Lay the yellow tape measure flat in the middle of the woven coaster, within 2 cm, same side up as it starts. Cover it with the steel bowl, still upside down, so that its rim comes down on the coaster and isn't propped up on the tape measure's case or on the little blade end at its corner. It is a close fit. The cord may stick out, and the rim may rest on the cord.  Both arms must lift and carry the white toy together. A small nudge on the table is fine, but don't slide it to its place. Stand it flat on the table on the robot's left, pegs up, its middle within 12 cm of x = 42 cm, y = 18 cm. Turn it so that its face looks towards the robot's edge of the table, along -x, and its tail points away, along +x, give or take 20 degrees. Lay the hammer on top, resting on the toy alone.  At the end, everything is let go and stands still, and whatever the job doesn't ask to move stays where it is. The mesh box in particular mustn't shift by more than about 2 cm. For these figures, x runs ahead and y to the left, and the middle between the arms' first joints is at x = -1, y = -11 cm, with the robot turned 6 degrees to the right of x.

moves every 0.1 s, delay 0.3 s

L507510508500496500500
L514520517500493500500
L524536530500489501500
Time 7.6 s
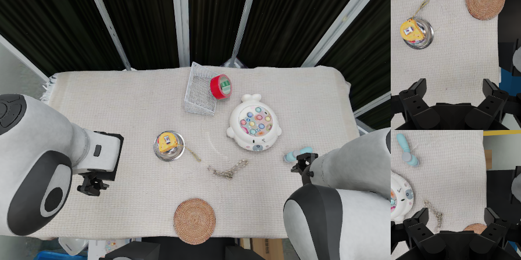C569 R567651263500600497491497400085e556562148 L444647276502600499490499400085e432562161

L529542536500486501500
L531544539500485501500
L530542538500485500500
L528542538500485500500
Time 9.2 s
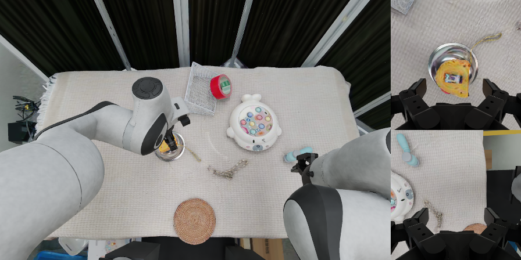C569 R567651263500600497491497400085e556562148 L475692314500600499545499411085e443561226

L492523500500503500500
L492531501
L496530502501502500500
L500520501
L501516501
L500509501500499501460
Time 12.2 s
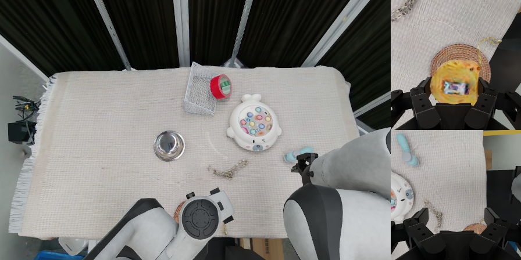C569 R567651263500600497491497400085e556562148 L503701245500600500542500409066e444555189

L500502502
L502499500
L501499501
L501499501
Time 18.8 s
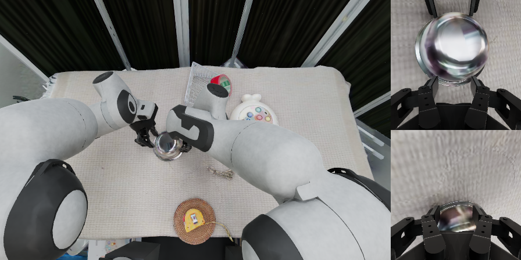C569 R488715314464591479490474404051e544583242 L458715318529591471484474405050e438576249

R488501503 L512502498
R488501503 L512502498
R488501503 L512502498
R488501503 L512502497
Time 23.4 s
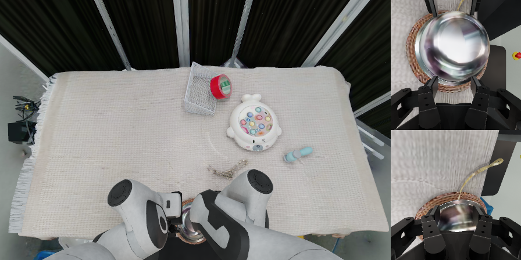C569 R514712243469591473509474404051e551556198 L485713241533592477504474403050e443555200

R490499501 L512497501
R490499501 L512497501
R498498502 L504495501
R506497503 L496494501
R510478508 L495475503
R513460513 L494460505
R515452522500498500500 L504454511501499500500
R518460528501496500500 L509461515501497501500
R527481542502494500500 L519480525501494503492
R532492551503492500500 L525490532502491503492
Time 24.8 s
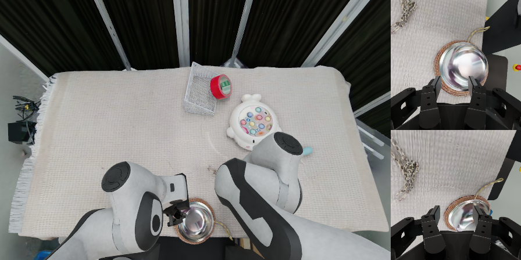C569 R531693268472592474521480404051e557556195 L493693256535593485517478404040e439555186

R533501556504490500500 L530502536503490503490
R533500557504490500500 L529502536503490503494
R533500557504490500500 L530502536503490503490
R533500556504490499500 L531502536503490504494
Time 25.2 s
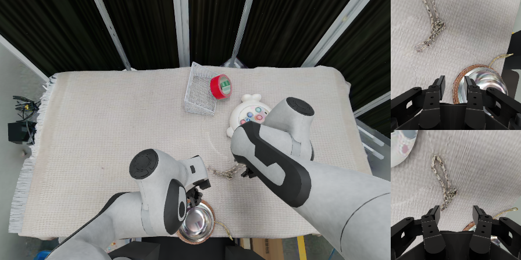C569 R545694291476594477535486407051e559560212 L506693270532594495533483407028e445555200

R533501556504490499500 L531501536503490504488
R532500556504490500500 L530501536504490503493
R533501556503490500500 L530502536504490503488
R534501557503490500500 L530503536503490503494
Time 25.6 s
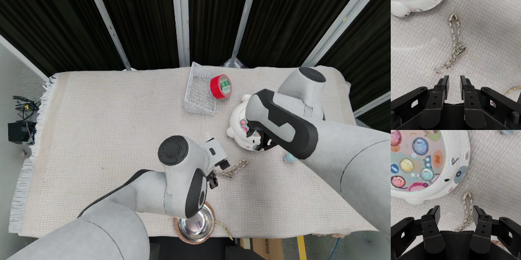C569 R558694315480596480548492413051e563568227 L518693284528596503547489412018e450558213

R532505555503491500500 L529506535502491503493
R531508553503492500500 L526509535503492503500
R529513548503493500500 L523515531502493503500
R528515547503494500500 L523518529502494502500
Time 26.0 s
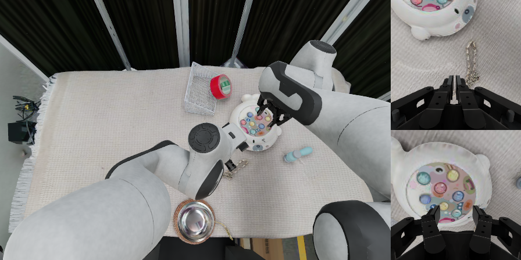C569 R572694338483597483560497420051e568581241 L530694299524596512560495420004e456563225

R521514535501496500500 L517516522502496502500
R516511525500497500500 L511513517502497502500
R506504512 L506506508
R501499504 L502502504
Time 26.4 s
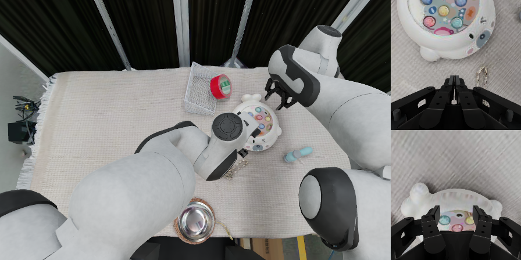C569 R583701356484598486566500425051e572596252 L539701310520597516566499425002e463570233

R500498499
hold
hold
hold
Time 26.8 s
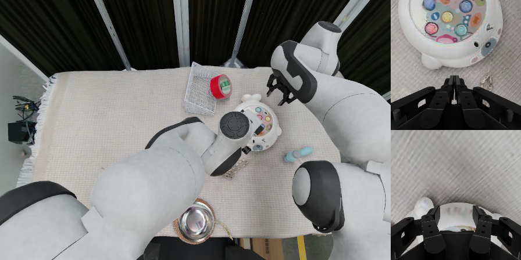C569 R584702358485598485567500426051e574603255 L540702312519597517568500426002e466573235

R503515499 L501515501
R505530499500501500500 L503530501500501500498
R504538499 L505538502
R501533500 L504534503
R496516499 L504517505
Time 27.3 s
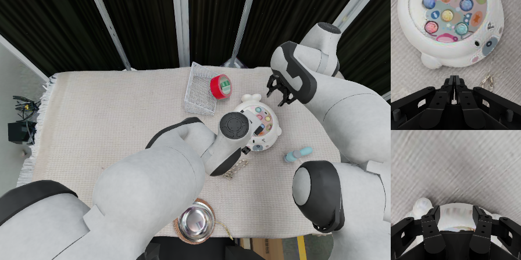C569 R585707358485598485567499426051e574605256 L540707311518597517567500426002e468575237

R494508496 L506509507
R493502494 L508503507
R493500494 L506503506
R493499494 L506502507
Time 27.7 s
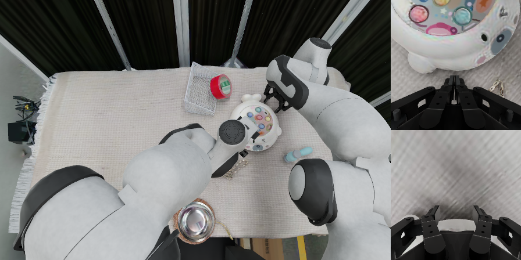C569 R585717357484598485567499426051e574608257 L542716313519597517567500426002e472581242

R491500492 L509500510
R491500492 L509499509
R490500492 L509499508
R489501493 L509499508
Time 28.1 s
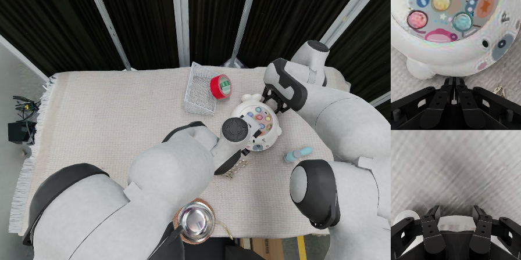C569 R584717356486598487567500426051e574606256 L543717314518597516567500426002e473582243

R489501493 L509499508
R489501493 L509499508
R489501493 L509499508
R489501493 L509499508
R489501493 L509499508
R489489493 L508487507
R489478493 L508476506
R485467489 L503463503
R481467485498500502500 L499460498
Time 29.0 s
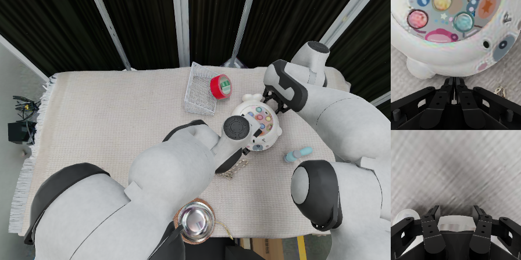C569 R584716356486598488567500426051e574603255 L543717314517597515567500426002e472581241

R483484486 L501476500
R488497491 L506491504
R492505494497501502500 L510499508
R491503495498500502500 L509497508501500497498
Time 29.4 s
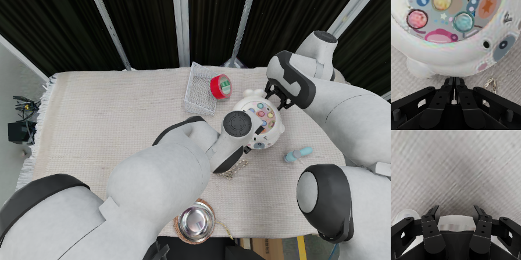C569 R582703354486598488567500426051e573597252 L540705312517597516567501426002e469575237

R490498495 L509494508502500497498
R490499494 L508495507
R490501493497500502500 L508495507
R490501493497500502500 L508495507
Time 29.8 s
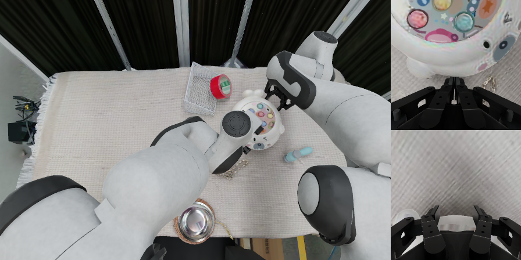C569 R582704354486598488567501426051e573596252 L540706312517597515567500426002e468575237

R490500494 L509494507
R490500494 L509494507
R490500494 L509494507
R491501494 L508494507
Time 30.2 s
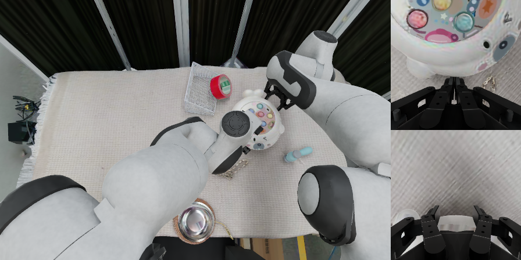C569 R582704354486598488567500426051e573596252 L540706312517597515567500426002e468575237

R491501494 L508494507
R481499486 L499493499
R472497477 L489491491
R457493465 L475488478
R451491458 L468485473502501498498
R448492456 L465485470502501498498
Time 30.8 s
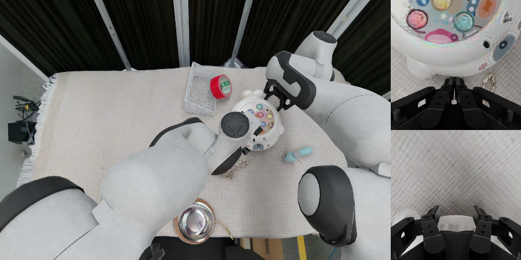C569 R579704351485598487567500426051e571592249 L537706309517597515567500426002e466572234

R449493457 L465486472502500497498
R447495461499501501500 L464488475502500497498
R445496463 L461489478502500497498
R442497467 L458489482502500498498
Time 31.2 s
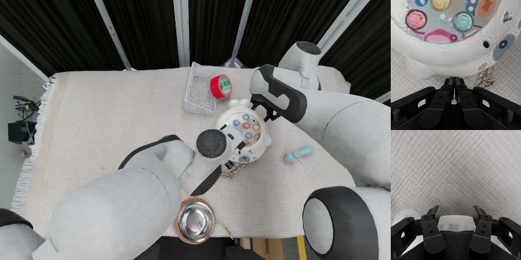C569 R561700337485598487567500426051e565580241 L520702295517597515566500425002e457564224

R441498470 L458490485502501498498
R440499475 L457491489503501498498
R439500477 L456493492503500498498
R438501481 L454494496503500498498
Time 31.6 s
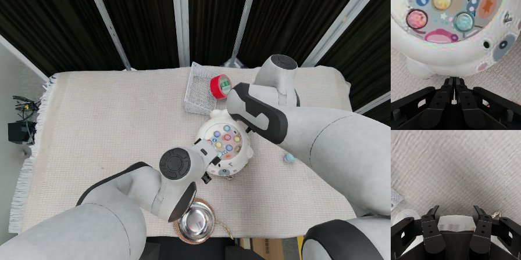C569 R541698326486598487567500426051e559573234 L500700284517597515566499425002e448558212

R438501484498502501500 L454495499
R438502487 L454496502
R437504490 L454497504
R436505492 L453497505
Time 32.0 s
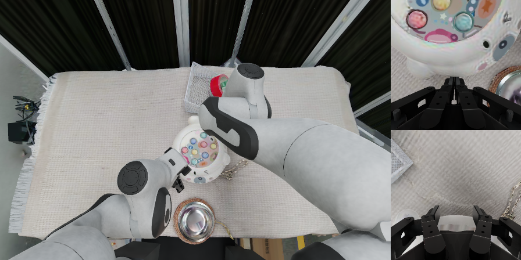C569 R519698320485598488566500425051e553572232 L477700279518597516566500425002e442555203

R436505492 L453497506
R436504492 L453497506
R436504492 L453498506
R436504492 L453498506
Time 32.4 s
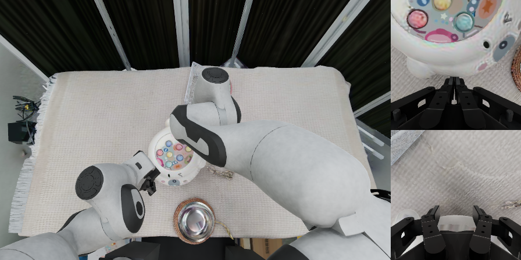C569 R496700319485598487566500425051e546575234 L454702277518597516566500425002e437554199

R436503491 L453498506
R437504491 L453498506
R437505491 L453500506500502499498
R444512492 L460508507
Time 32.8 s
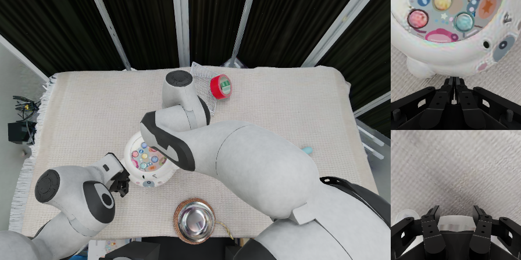C569 R473702318485598487566500425051e537581238 L432703277518597517567500425002e432555199

R450518492 L467515507
R470525493 L487523508
R485528494 L502526508
R494520495 L511519510
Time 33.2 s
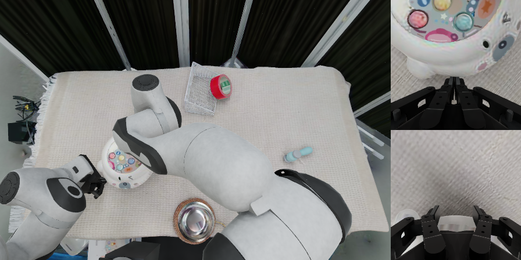C569 R454707317485598487566500425051e529589241 L412707276518597516566500425002e429556206

R492510494 L508511509
R489500494 L506500509
R490499493 L507498507
R491499493 L508498508
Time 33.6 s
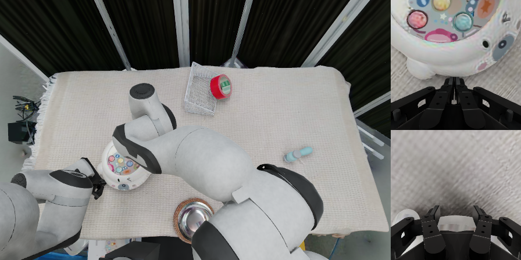C569 R452716317486598487566500425051e526595244 L411716276518597515566500424002e432559220

R491499493 L508498508
R491499493 L508498508
R491499493 L508498507
R491499493 L508498507
R491499493 L508498507
R496500498 L501499501498500501498
R502501504 L495500495495500505498
R505483507 L492485492492500508498
R509463510 L491469490491500509498
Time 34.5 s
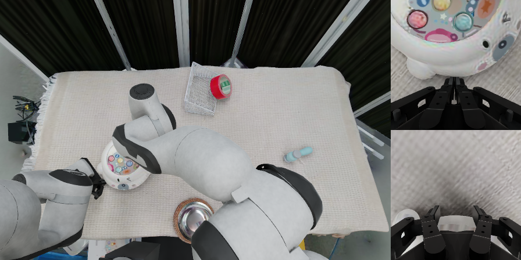C569 R452716317485598487566500425051e526595244 L410716276517597515566500424002e431559220

R514447505499499501500 L492452492491500508498e479486417
R518447499498497502500 L490443492491500509498e488489409
R539468496495491503505 L485445492492500510514e495493420
R555483495493486505505 L479449493493499511509e500497432
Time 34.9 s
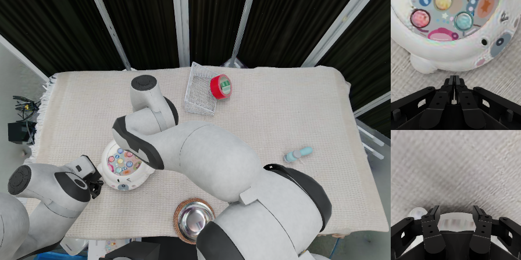C569 R455703320485598486566500425051e530591243 L409711275512599507565498424002e429557210

R565494495492484506500 L474462493495499509514e502500454
R564496494492484506500 L480479498498499504506
R561495491492484506500 L492495503500500499515
R561495493492483506500 L489493504500500500509
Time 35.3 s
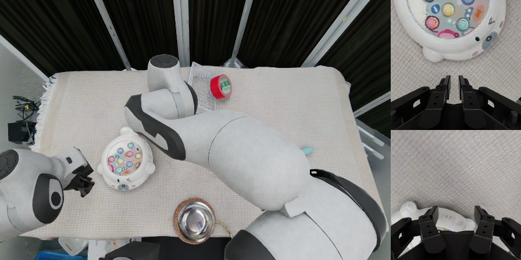C569 R476693319483595475578498438056e540582240 L402693273502600500566499425014e427555192

R563495494492483506500 L486487504500500500515
R562495494492483506500 L487487501499501500509
R562496495492483506500 L488488502500501500515
R563497496492483506500 L487488502500500500509
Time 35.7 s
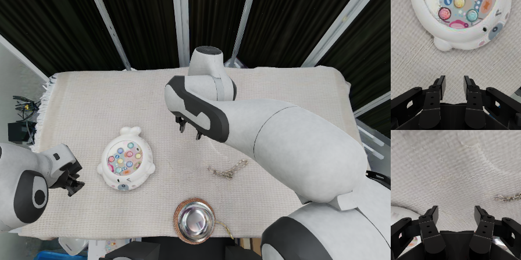C569 R503692316483590460592499460056e552580241 L398690275502600500566498425031e427555187

R563497496492482506500 L487488502500500500515
R563496496492482506500 L488488502499500500509
R563496496492483505500 L488488502500500499515
R563496497493483505500 L488489502500500499509
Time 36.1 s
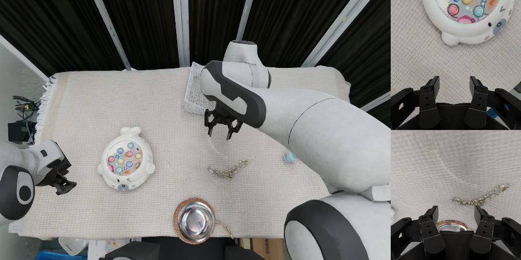C569 R530690313488583446599505484056e560582243 L393685275502600500566499425049e427555185

R563496496493483505500 L488488502500500500515
R564495496493483505500 L489488502500501500509
R563498497492484505500 L489488502500501500514
R562501497493485505500 L488490501500500500508
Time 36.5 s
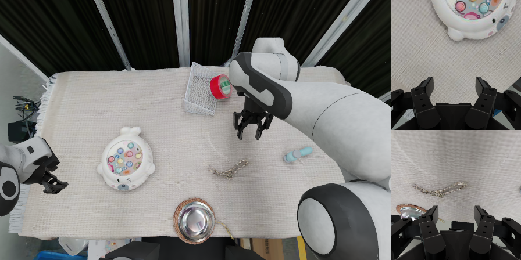C569 R557689311497576436599512509056e567587246 L388680276503600500566498425067e427555184

R557510498494487504500 L491492502500500500509
R554516499495488504500 L494494502
R538518500496491503500 L497497501
R525517501497495501500 L498499500
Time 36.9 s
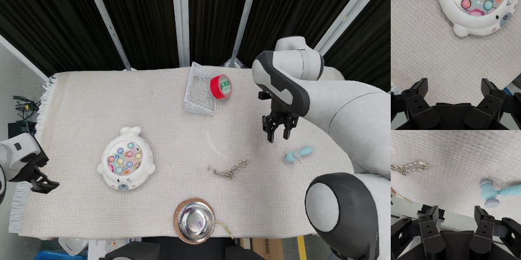C569 R583689309507570429594520529056e573593250 L384676277502600500566499425082e427555183

R509507502
R503501502
R499498500
hold
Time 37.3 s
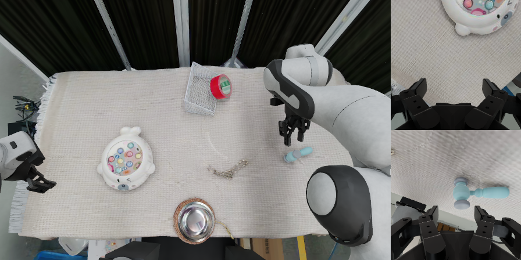C569 R595696309511567427590524536056e577598252 L383675277502600500566499425084e427555183

hold
hold
hold
hold
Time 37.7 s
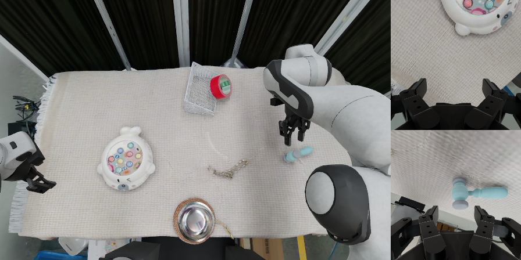C569 R594696309511567426590524536056e577598252 L383675277502600500565499424084e427555183

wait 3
R506506492
R511512484500499500500
R512517479
R508516480
R503512485
R502510488
R501506494501500500460
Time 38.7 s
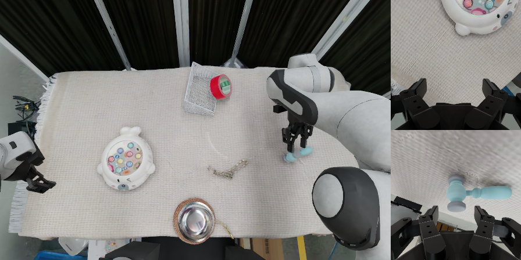C569 R598701302511567426590525536056e578595250 L383675277502600500565499424084e427555183

R501503498501500500460
R500500501500500500460
R500500501500500500460
R500500501500500500466
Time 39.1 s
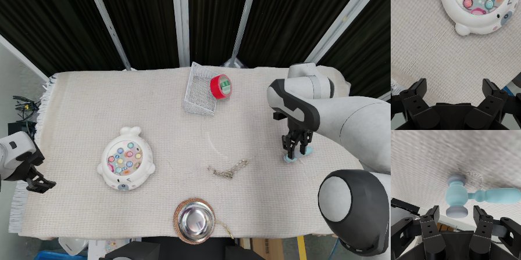C569 R599704299512567427590524537043e579593249 L383675277502600500565498424084e427555183

R500500501500500500469
R500501500500500500469
R500501500500500500469
hold
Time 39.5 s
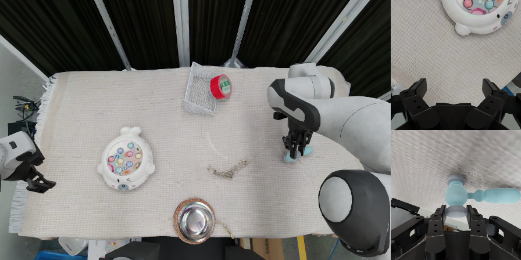C569 R599704299512567427590524537031e579593248 L383675277502600500565498424084e427555183

hold
hold
R499488500
R497477500501500501490
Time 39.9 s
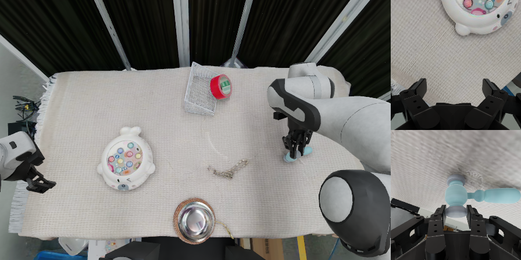C569 R599704299512567427590524537031e579592248 L383675277502600500565498424084e427555183

R485461499505499502490
R473455498507499504490
R454467494510499506490
R442483494512499507490
R436498492514499507490
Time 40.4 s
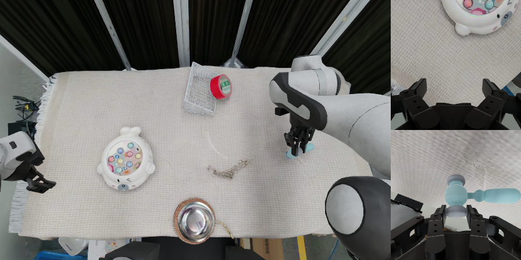C569 R593691299511572431589525539031e577585242 L383675277502600500565498424084e427555183

R435499491514500507490
R435499492515500508490
R435499492515499508490
R434500493515499508490
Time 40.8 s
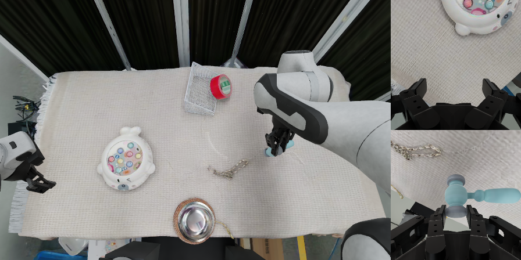C569 R568687298503584446585526545031e570571230 L383675277502600500565498424084e427555183

R434499493515500508490
R435499494515500508490
R436500493515499508490
R435500493516499509490
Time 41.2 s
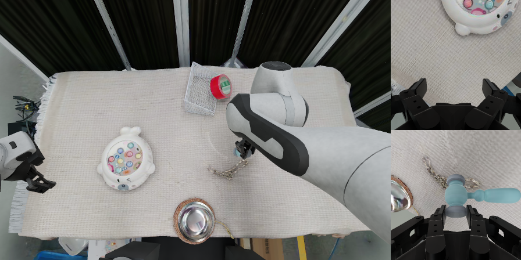C569 R540687296493593465582525552031e562563218 L383675277502600500565499424084e427555183

R435499493516499509490
R436499493515499508490
R435499494515499508490
R435499496515500509490
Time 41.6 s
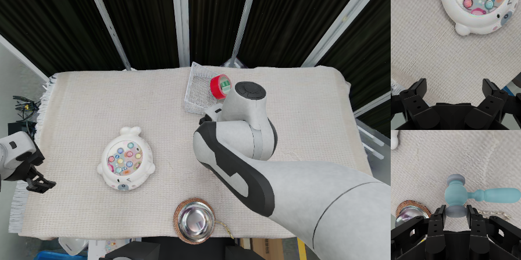C569 R513686293482597486578522559031e555559209 L383675277502600500565499424084e427555183

R437499495515500509490
R436499495515499508490
R436500496515499508490
R436501496515500508490
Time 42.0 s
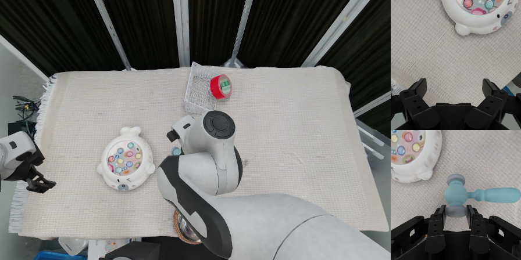C569 R485686291471595507574518565031e549559207 L383675277502600500565499424084e427555183

R436500496515500508490
R440501497514500507490
R464501499508500504490
R468501502508500503490
